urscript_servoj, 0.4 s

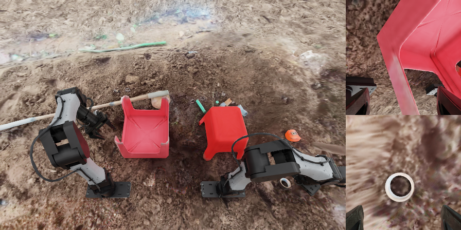R joints -90 90 62 -50 -10 -38, 27 -578 474, 17 -20 -96, -78 -63 0, 74. L joints 19 94 76 -91 24 -12, 226 271 542, -14 -48 -87, 61 -73 31, 65. Camera -170 -36 1296, 55 0 -84, 0 -100 0
servoj([-1.5746, 1.5713, 1.0773, -0.8701, -0.1705, -0.6681]) # right
rq_move(63) # right
servoj([0.3384, 1.6354, 1.3261, -1.5894, 0.4204, -0.2156]) # left
rq_move(87) # left

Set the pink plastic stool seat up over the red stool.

servoj([0.3572, 1.6902, 1.2947, -1.6067, 0.4728, -0.2750]) # left
rq_move(89) # left
